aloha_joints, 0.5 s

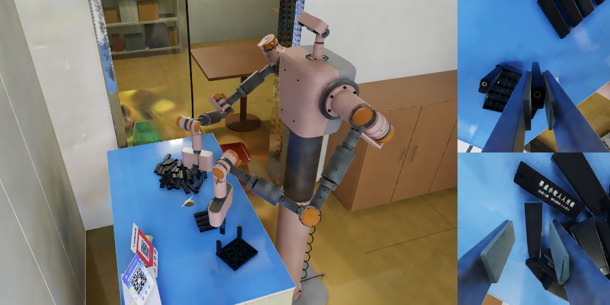R joints 148 -95 -130 -57 32 106 -13, 492 -103 43, 0 0 -100, 77 -64 0, 33. L joints -129 -73 136 -92 -49 105 -9, 504 274 112, -7 -15 -99, -65 -74 16, 10. Camera 825 1243 1141, -28 -78 -56, -94 34 0
[-2.260, -1.281, 2.375, -1.608, -0.853, 1.826, -0.154, 0.12, 2.577, -1.654, -2.269, -0.989, 0.560, 1.843, -0.226, 0.42]

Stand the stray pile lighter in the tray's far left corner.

[-2.178, -1.048, 2.616, -1.903, -0.470, 1.872, 0.146, 0.00, 2.577, -1.654, -2.269, -0.989, 0.560, 1.843, -0.226, 0.41]
